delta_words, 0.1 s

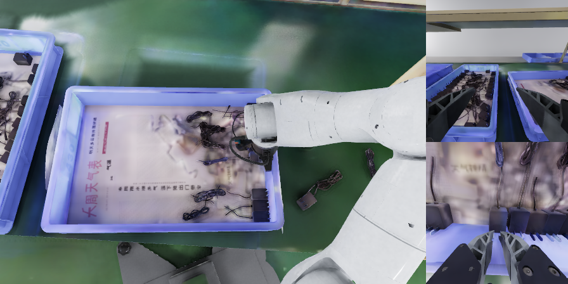R 199 816 271, 18 98 1, -5 0 100, 15. L -515 607 36, 1 25 97, 100 2 -1, 79. Camera 868, 5 93 35, 100 -5 0

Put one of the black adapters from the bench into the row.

R close 5
